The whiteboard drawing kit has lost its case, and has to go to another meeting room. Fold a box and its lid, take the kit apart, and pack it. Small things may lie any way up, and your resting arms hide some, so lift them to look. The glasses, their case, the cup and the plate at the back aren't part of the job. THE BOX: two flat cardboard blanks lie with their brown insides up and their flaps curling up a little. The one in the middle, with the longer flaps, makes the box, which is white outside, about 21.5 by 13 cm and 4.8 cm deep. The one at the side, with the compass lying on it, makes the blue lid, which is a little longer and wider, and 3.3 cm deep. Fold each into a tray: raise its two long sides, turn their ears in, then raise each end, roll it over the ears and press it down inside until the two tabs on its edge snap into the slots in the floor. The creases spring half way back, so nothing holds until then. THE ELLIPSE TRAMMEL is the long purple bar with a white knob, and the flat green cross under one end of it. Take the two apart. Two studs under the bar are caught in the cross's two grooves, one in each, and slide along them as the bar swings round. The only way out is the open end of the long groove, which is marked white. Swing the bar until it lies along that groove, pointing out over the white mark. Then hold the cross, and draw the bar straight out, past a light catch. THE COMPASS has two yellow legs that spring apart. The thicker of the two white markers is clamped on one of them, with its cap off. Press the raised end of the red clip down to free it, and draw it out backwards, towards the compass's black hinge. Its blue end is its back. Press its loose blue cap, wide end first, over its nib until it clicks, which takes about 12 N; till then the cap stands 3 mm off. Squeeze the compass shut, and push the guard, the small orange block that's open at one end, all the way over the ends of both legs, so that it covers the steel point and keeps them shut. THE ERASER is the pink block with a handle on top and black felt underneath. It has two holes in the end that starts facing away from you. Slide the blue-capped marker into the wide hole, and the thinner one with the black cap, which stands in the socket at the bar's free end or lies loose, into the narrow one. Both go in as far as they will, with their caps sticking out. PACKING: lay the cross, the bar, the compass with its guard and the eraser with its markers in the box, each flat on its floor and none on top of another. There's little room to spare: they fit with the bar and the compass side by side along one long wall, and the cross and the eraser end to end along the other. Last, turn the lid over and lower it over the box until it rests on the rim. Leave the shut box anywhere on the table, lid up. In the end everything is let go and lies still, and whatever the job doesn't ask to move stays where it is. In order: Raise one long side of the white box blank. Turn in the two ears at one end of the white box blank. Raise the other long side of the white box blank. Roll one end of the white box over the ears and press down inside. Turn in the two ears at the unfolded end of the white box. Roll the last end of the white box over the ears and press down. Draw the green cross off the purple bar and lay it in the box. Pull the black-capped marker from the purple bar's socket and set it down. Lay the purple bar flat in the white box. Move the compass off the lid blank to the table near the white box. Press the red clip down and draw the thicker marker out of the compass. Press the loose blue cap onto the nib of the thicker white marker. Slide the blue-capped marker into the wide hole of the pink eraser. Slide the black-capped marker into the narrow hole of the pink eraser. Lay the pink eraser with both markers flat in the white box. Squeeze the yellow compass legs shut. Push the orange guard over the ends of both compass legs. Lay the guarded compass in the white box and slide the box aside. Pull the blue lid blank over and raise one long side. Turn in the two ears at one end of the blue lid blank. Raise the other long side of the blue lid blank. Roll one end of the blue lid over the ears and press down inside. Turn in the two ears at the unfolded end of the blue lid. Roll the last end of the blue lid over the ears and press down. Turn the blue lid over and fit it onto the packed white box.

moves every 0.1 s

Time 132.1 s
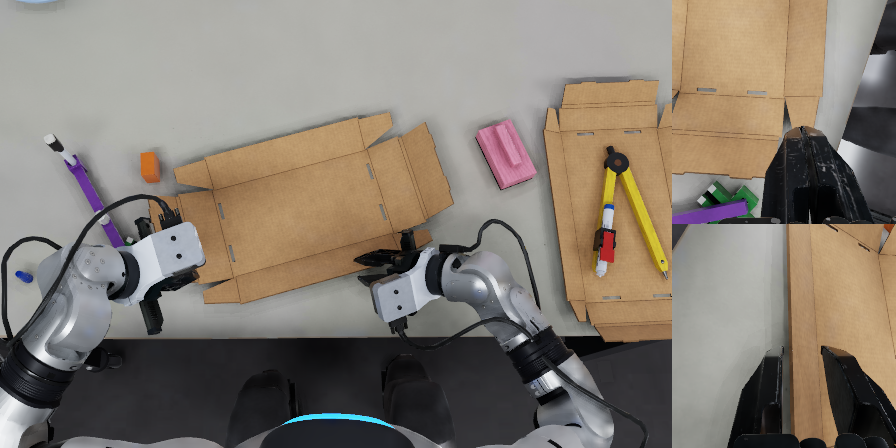C573 R507724304422560519478446581022e566696255 L457703298547586518535501406000e420670251

R498513505508499502500 L498498502
R497512504503499501500 L498499501
R497511504 L498499501
R497511504 L498499501
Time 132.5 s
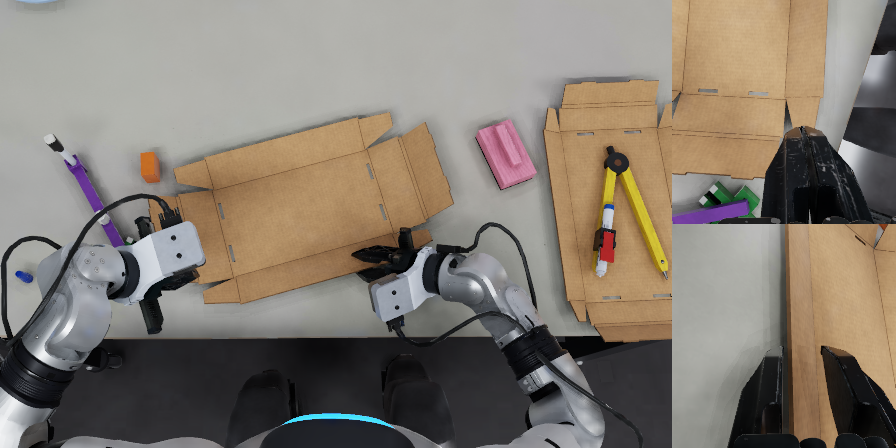C573 R506728307421557523479439577022e564698256 L457703298547586518534501406000e420670251

R498508502 L498499501
R499505499 L498499501
R499501497500499500487 L498499501
R498499497500499500487 L498499501
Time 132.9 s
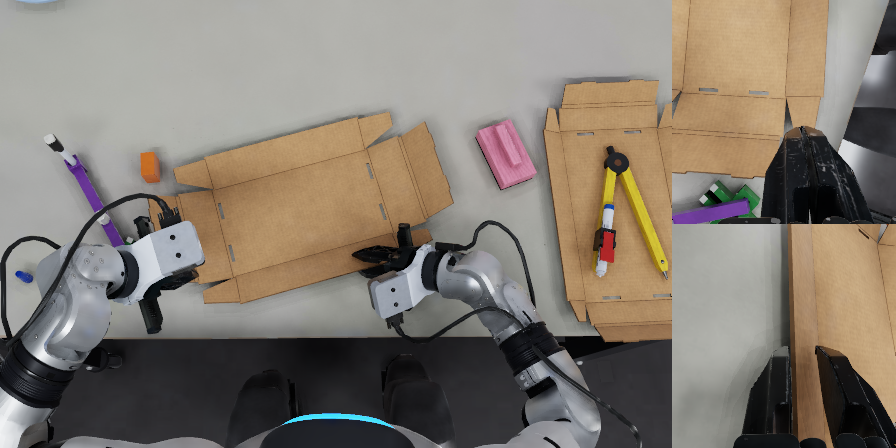C573 R506729308421557524479439577013e563698257 L457703298547586519535501406000e420670251

R498498497500499500485
R500498497499499500490
R501502495497498498500
R502505494497499498500
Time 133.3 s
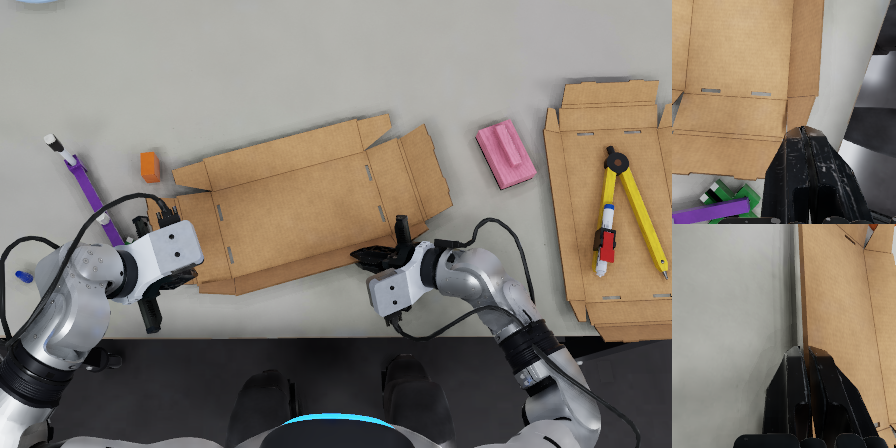C573 R505727309420555525480437575003e563698258 L457703299547586519535501406000e420670251

R501503496490500497500
R501500498484500495500
R500498500479500494499
R500497500478500493499
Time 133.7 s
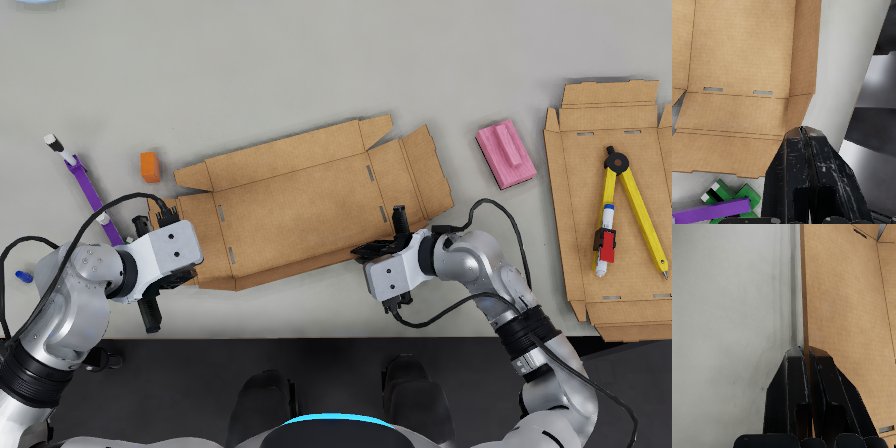C573 R506726310424563515476451584002e562696262 L457703299547586519535501407000e420670251

R499498500478500494499
R499499500478500494498
R500501500478500494499
R500502500479500494499
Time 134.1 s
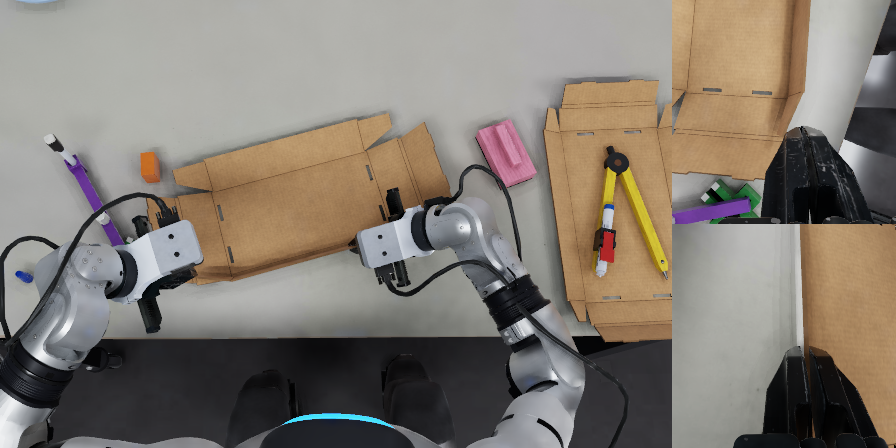C573 R505724311428569499474474593002e558692270 L457703299547586519535501406000e420670251

R500503500479500494499
R501503501479500493498
R501503500485500495498
R502504498492501498499
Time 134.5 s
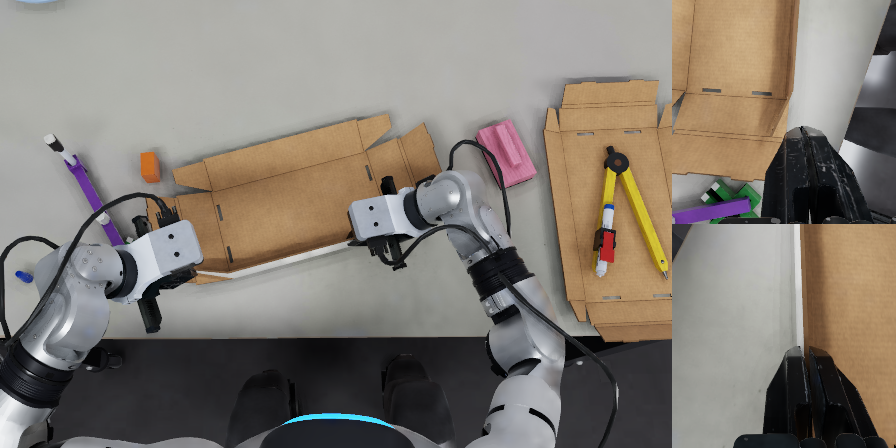C573 R504724312431571485473494596002e552688276 L457703299547586519535501406000e420670251

R502504497497500499499
R501501498
R501501498
hold
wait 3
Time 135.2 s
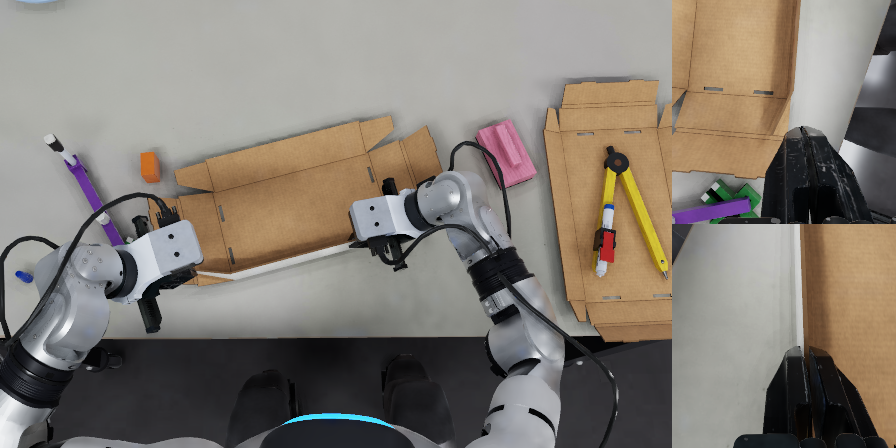C573 R505724312432571485473495596002e552688276 L457703299547586519535501407000e420670251

hold
hold
hold
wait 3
R510500496500497500499 L510506490499504502500
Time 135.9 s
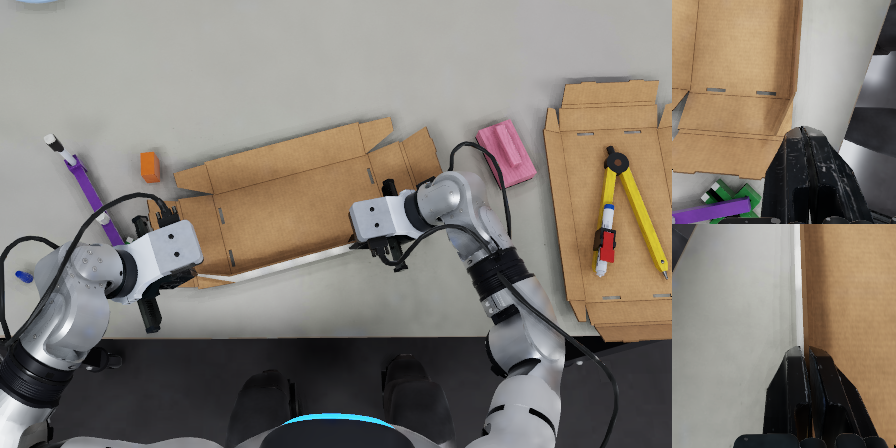C573 R505724312432571483472496596002e553688276 L457703298547586519535501406000e420670251

R519500491500493500499 L520512480499508503500
R523501488500491500499 L525515474498510503500
R524501487500490500498 L527515473498510503500
R524501487500490500499e514492497 L526515474499510503500
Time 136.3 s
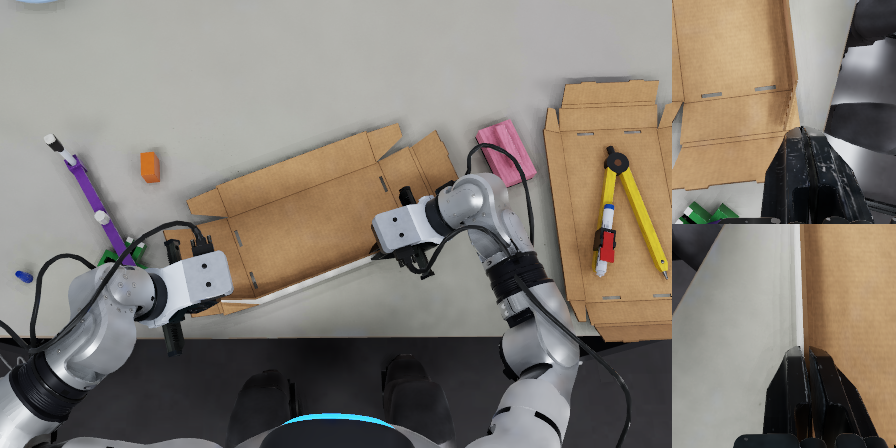C573 R513724308435572476462496593002e556687274 L465707291545588514525502403000e421672251

R522501488500491501499e514490498 L524516474498509503500
R515502490500493501499 L516513480497506502500
R505502493500496501499 L512513484498505502500
R501501497 L510515487498504502500
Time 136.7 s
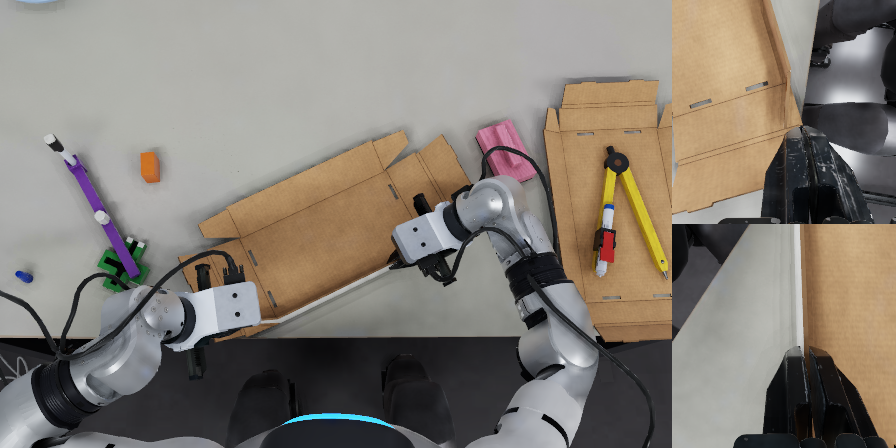C573 R518724305436572472456495590002e560685274 L470711284544589509517501401000e421674253

L509514489498504501500e501501503
Re502492503 L507512491498503501500e500498502
Re503490503 L507510491498503500500
L507509492498503500500
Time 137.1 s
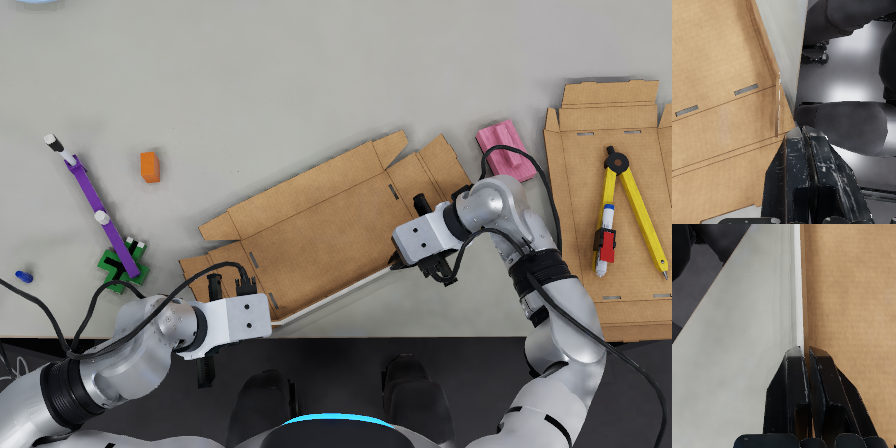C573 R518724304437572472455496589002e561683274 L472715282543590508514502401000e422675254

R500502499 L506509492
L506509493
L506509493499502501500e500498502
L504507493e499494502
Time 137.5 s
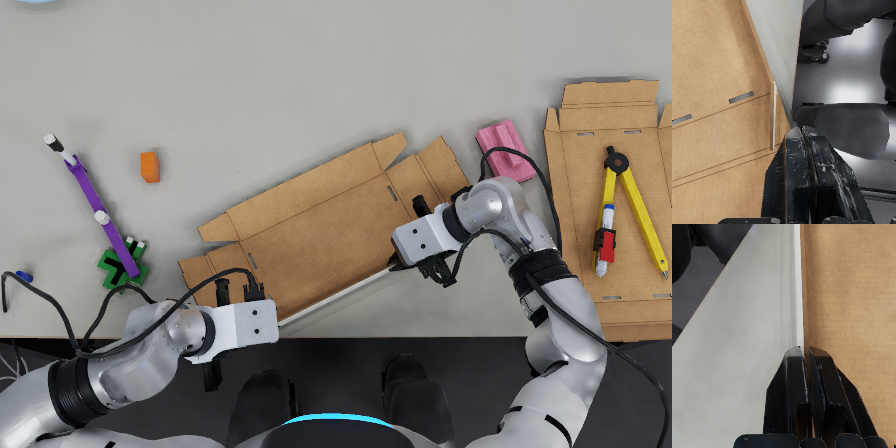C573 R518725304436572471455496589002e561682274 L473717281542591508513503401000e422676255

Re500494503 L503504493497502500500
Re500494503 L503503495498502499500
L502502497
R500502499 L501502497
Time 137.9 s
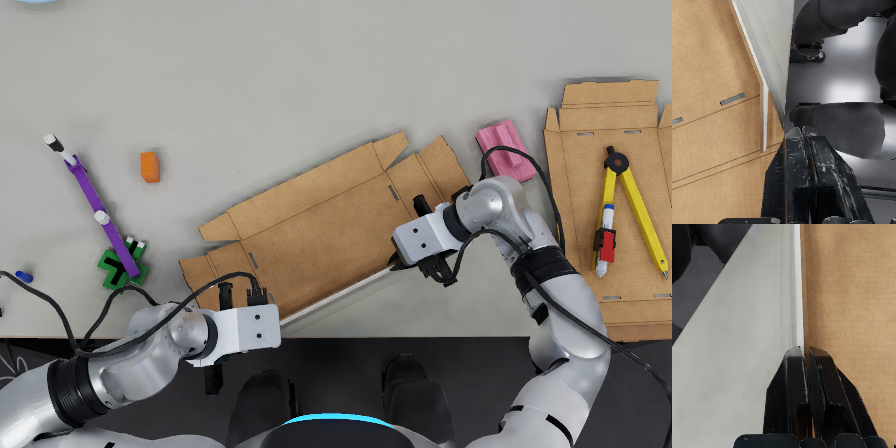C573 R518725304436572471455496589002e561681275 L474717280542590506511502401000e422674255

L501502496
L501502496
L501502497
L501501498
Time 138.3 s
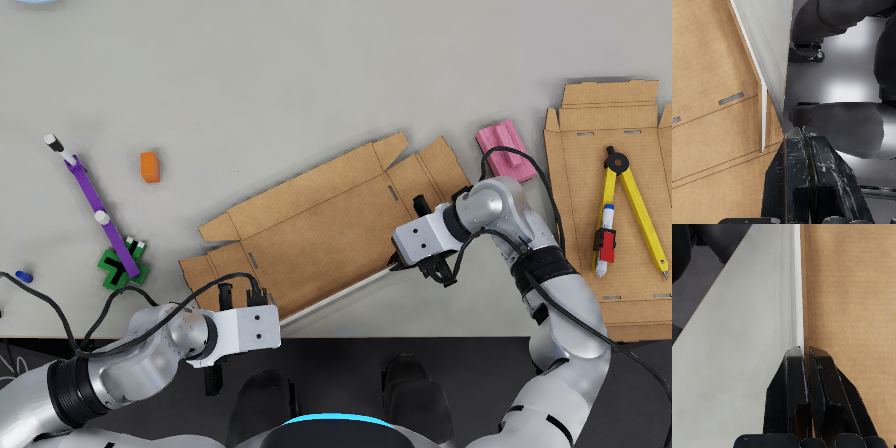C573 R518725304436572471455496589002e561681275 L474717280542591506511501401000e422674255

L501501498
L501501498
L501501499
hold
L501502498
L501502497
L501502498
L501502497
L501502497
L501501497
L501501498
L501501498
L501501498
L501501498
L501501498
L501501498
L501501498
L501510500
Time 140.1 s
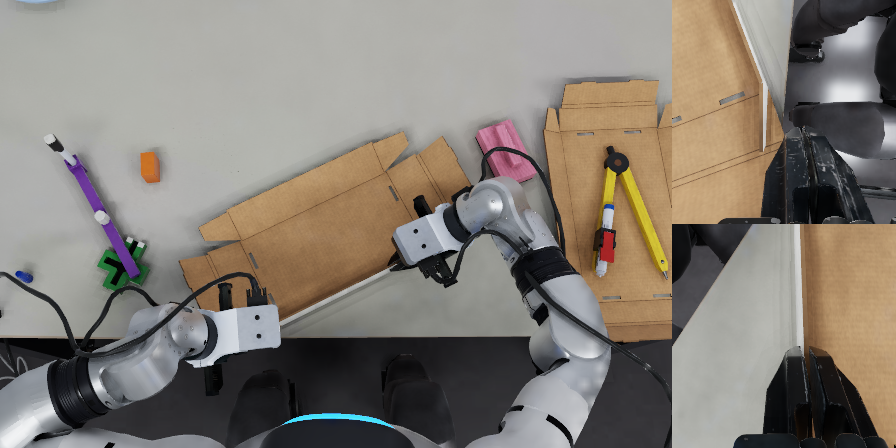C573 R518725304436572471455496589002e561681275 L474718280542591505511501401000e422674255

L502519502
L501524505
L500525506500501500500
L497518511
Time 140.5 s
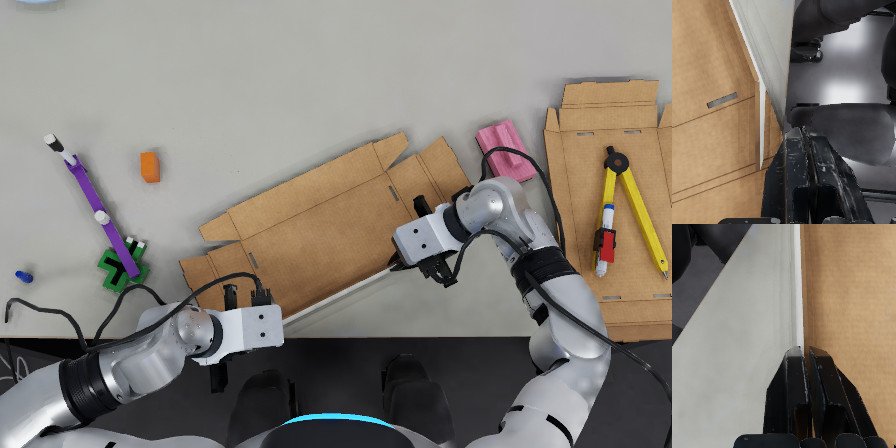C573 R518725304436572471455496589002e561681275 L474725281542590505511500401000e422677255

L495511518
L496503522
L499500523
L500494521
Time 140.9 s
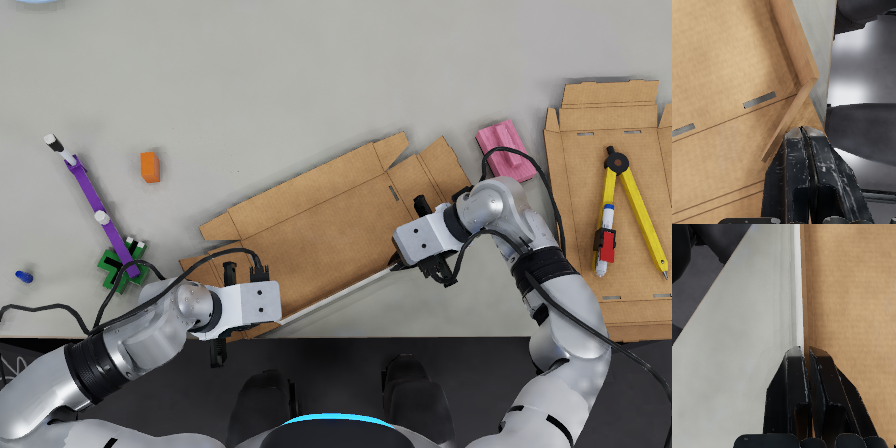C573 R518725304436572472456496589002e561681275 L474726289543590505511500401000e424678258

L500489519500498499500
L495477510501495497500
L491468503501492496500
L481472506501497494540
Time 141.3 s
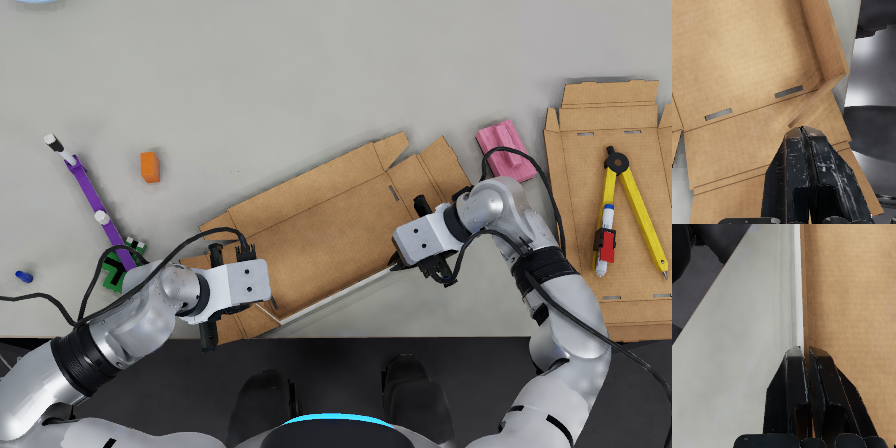C573 R518725304436572472456496590002e561681275 L471719292544589507517500401006e423675258

L474482511502502492540
L475490515503503492536
L473492518505505493516
L470494520504506493505
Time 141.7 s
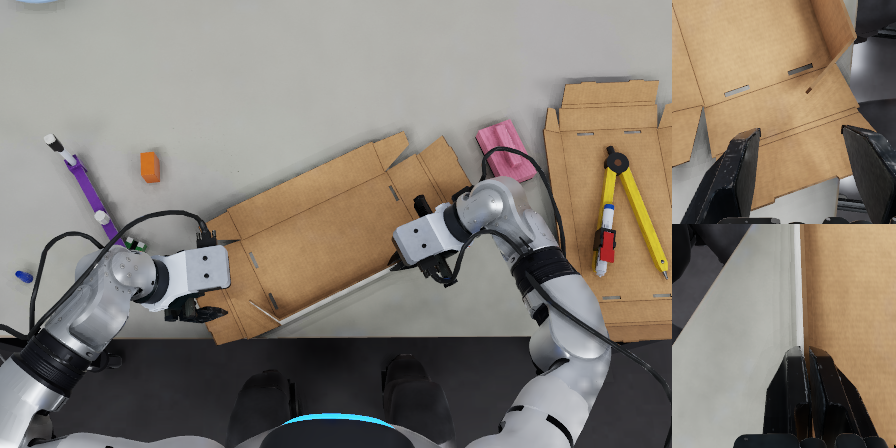C573 R518725304436572472456496590002e561681275 L462717296553584505513498401047e421672253

L467497519504506495500
L466499518504506494500
L464501517503507494500
L466503516502505494500
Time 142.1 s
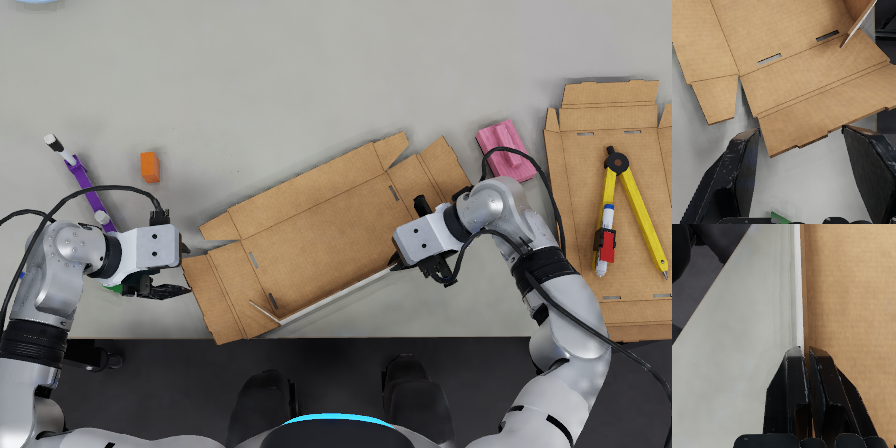C573 R518725304436572472456496590002e561681275 L451717304561579504507500400048e422676255

L476515511501504496500
L486527506501504496500e509513517
L493535505501504496500e512515519
L495536505501503496500
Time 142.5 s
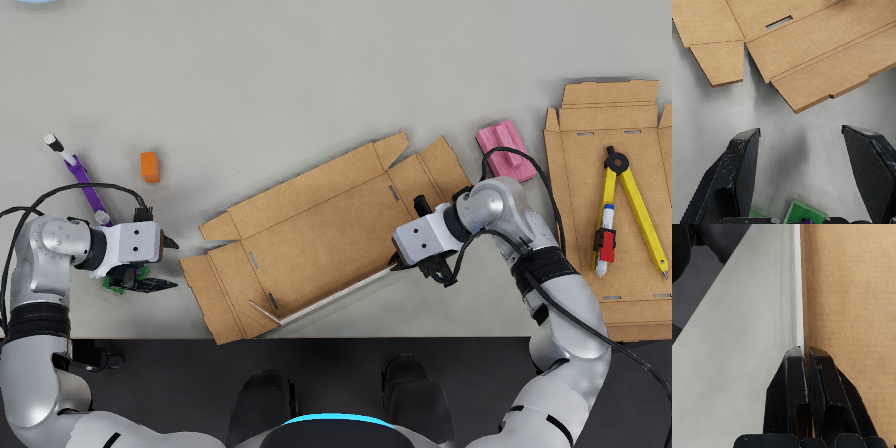C573 R518725304436572472456496590002e561681275 L447727307566576501502500400048e426681261

L505525507501502497500
L510512508502501500500
L516501510503500500500
L522497512504500500500
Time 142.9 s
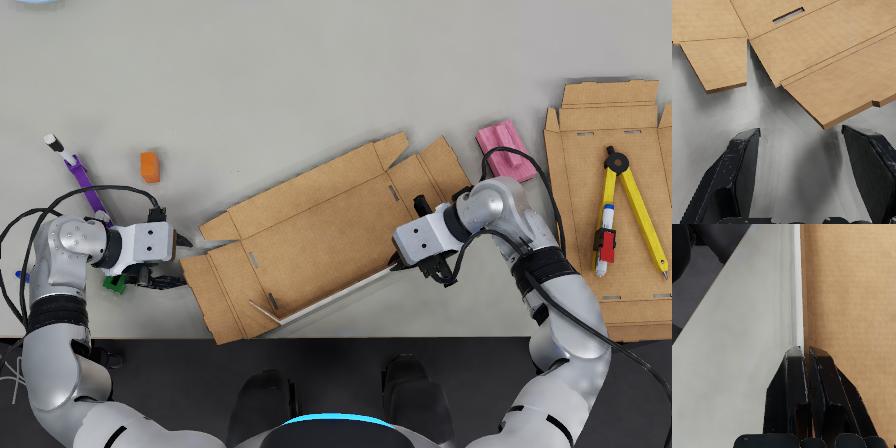C573 R518725304436572472456496590002e561681275 L451731309567574502501502400048e429685265

L523495512504500500500
L523493511503500500500
L520488511503501500494e498490504
L519484511503502501494e499488507
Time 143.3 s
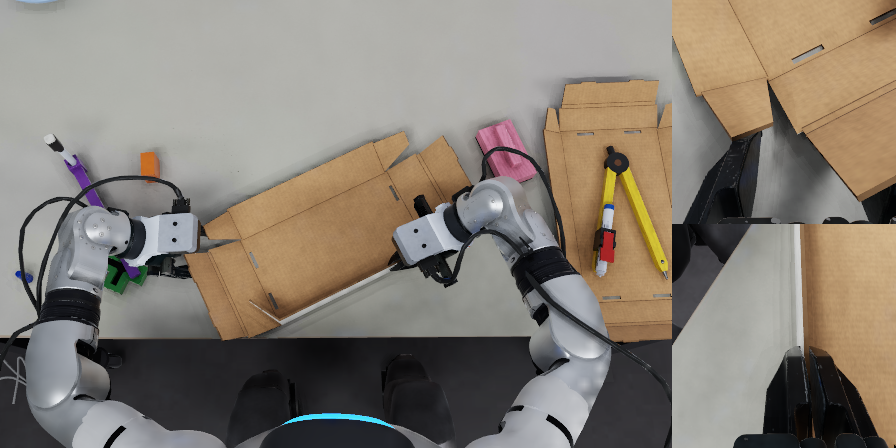C573 R518725304436572472456496590002e561681275 L457729312566575505500506400044e430684266

L520483509501508501500
L521485507499514502500
L509493512502508506538
L498501516505500509538
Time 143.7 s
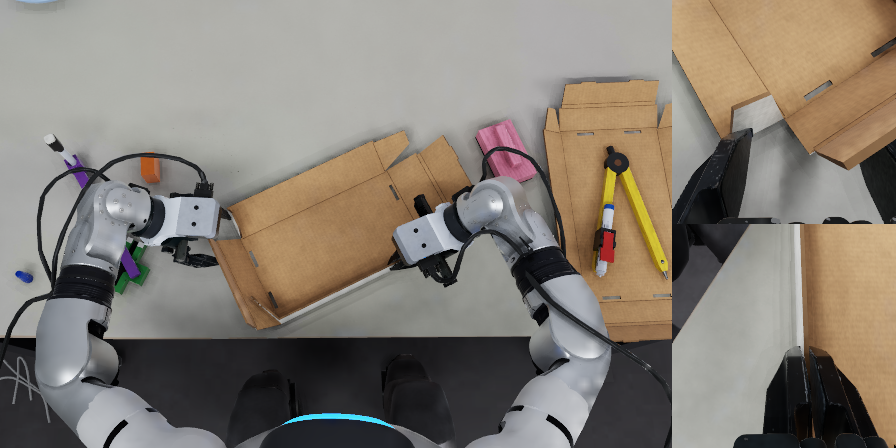C573 R518725304436572472456496590002e561681275 L462726316563578499490506401066e433681271

L495507515503499512526
L497508515500502513508
L499510509494506514500
L500510504491509514500
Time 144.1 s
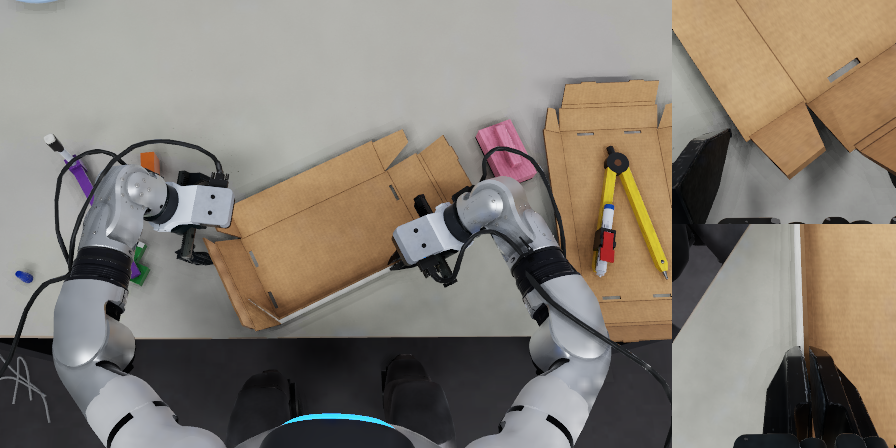C573 R518725304436572472456496590002e561681275 L462729320550587495485503401083e438680276

L500510502489510514500
L499510501489510514500
L497506501493506510500
L493503499497503506500e520494511
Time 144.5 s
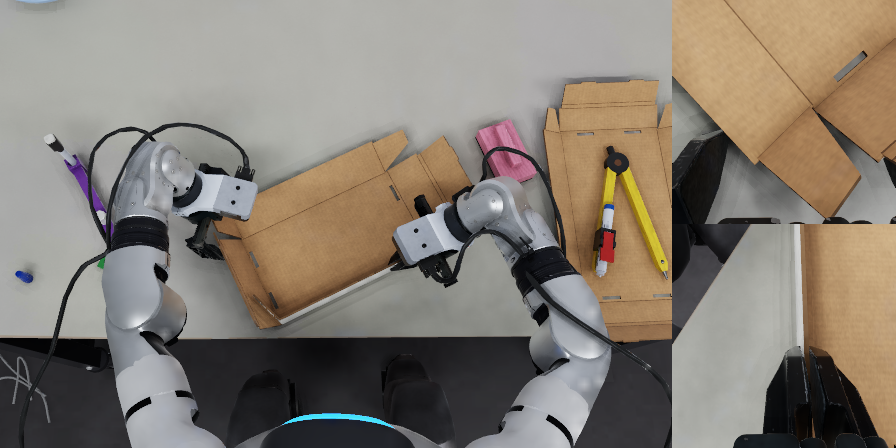C573 R518725304436572472456496590002e561681275 L463732320538591482476491403083e450679284

L495500500499501503500e509496505
L500499498499500499500
L503499495499499495500
L504499495499499495500
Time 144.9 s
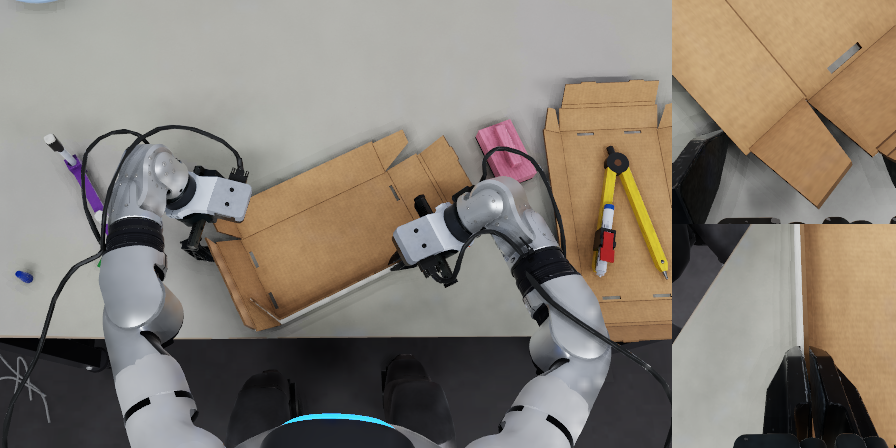C573 R518725304436572472456496590002e561681275 L462732320540590482477491403083e449679284

L506498494499499494500
L508499493498499493500
L508499493499500493500
L507499496499501496500
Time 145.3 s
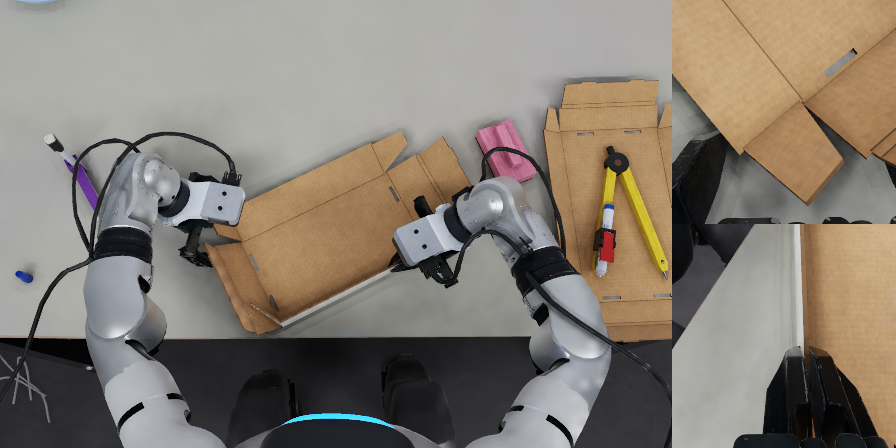C573 R519725304437572471455497589002e561681275 L462732318546587483480491402083e445680281

L507499497
L506499498
L506499498
L506499498
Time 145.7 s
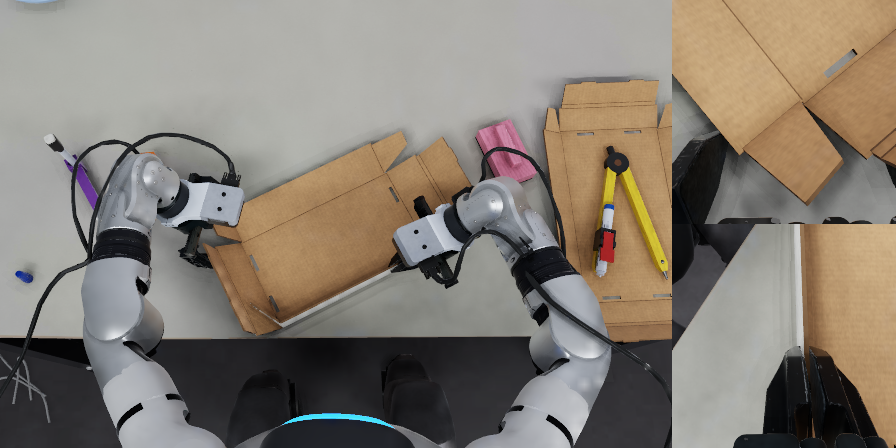C573 R519725304437572471455497589002e561681275 L462732318546587483481491402083e443680280

L506499498
L506499498
L506499498
L506499498
L507497495501503498500
L507495493503503498500
L509494491505503498500
L509493490505503498500
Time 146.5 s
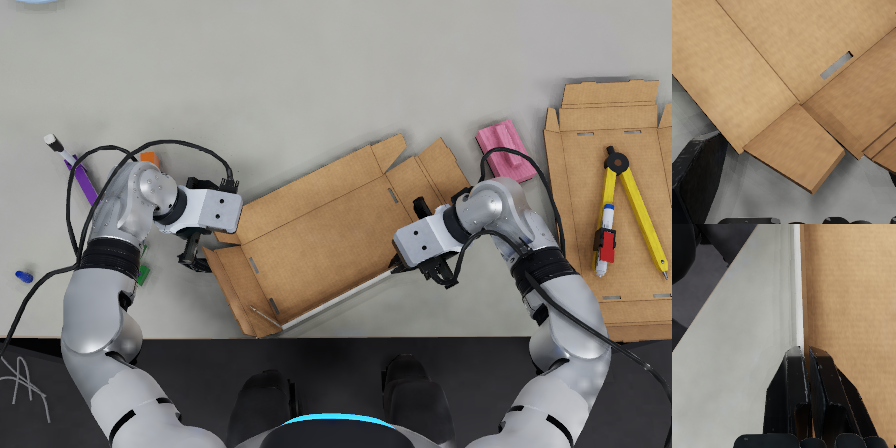C573 R519725303437572470454497589002e561681275 L462731316547587487481496402083e438679277

R499499502 L510492490506505499500
R499499503 L512492489507507499500
R499499503 L512494488507507500500
R499499503 L512496489506506501500e489489491
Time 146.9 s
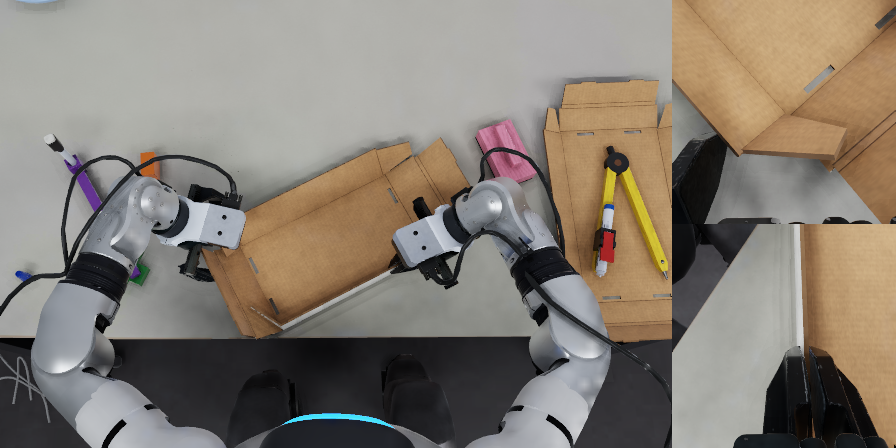C573 R518725303437572470454497589002e561681275 L464728313546588493476505403083e432677272

R499499502 L510497491505505501500e492489493
L506497493505502502500
L506497494505501502500
L506496494505501504500
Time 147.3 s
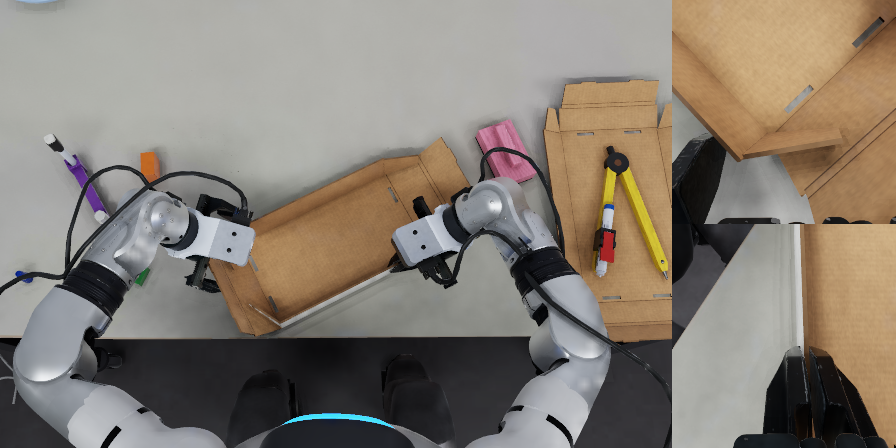C573 R518725304437572471455497589002e561681275 L466727310544590496472509404083e430674270

L504497497505500503500
L502498500503500501500
L501498502
L500498503
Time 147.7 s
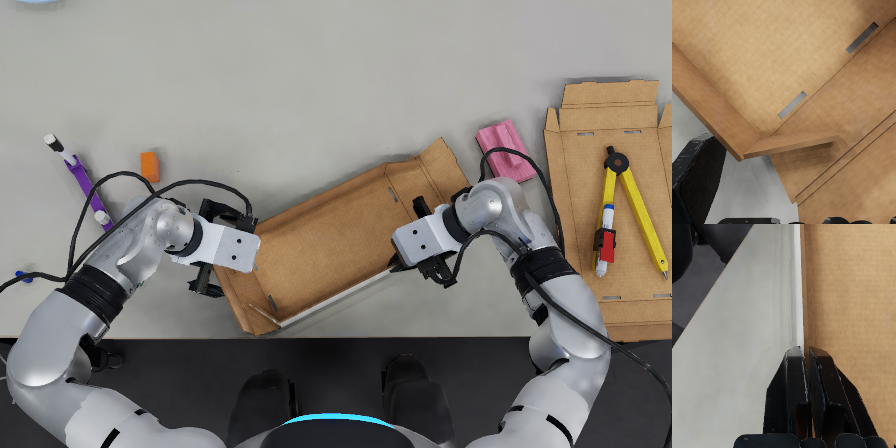C573 R518725304437572471455496589002e561681275 L467727309542591498472510405083e429673269

L500498503
L501498503
L501498502
L500498502
L500498502
L500498502
L501498502
L500498503
L500498502
L500498502
L500498502
L500498502
L500498502
L500498502
L500498502
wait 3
L503498502499499508500
